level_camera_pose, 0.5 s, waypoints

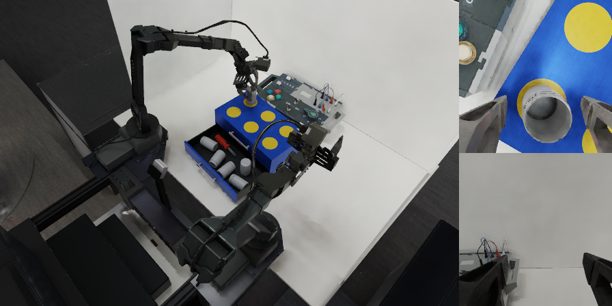R 288 736 627, 66 4 75, 75 3 -67, 67. L 90 907 994, 38 91 -16, -35 -2 -94, 65. Camera 1102, 0 80 60, 100 0 0
R572684407566504575575503433067 L523727498538591484465498406065

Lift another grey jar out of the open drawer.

L522714495541591494453516413066
